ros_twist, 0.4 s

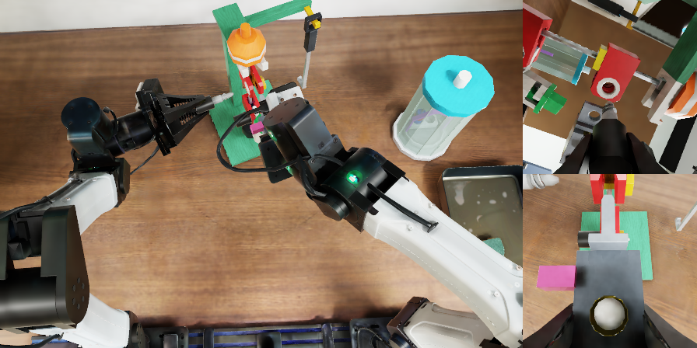R 316 -30 245, 66 25 -71, 35 -94 0, 38. L 379 101 246, 36 -93 1, 40 16 90, 22. Camera -1 5 890, 36 0 -93, -4 -100 -1

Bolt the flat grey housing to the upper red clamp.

right_twist: {linear: {x: 0.025, y: 0.010, z: 0.001}, angular: {x: -0.02, y: -0.01, z: -0.03}}
right_gripper: {position: 0.000}
left_twist: {linear: {x: 0.012, y: -0.011, z: -0.003}, angular: {x: 0.02, y: -0.10, z: -0.03}}
left_gripper: {position: 0.000}
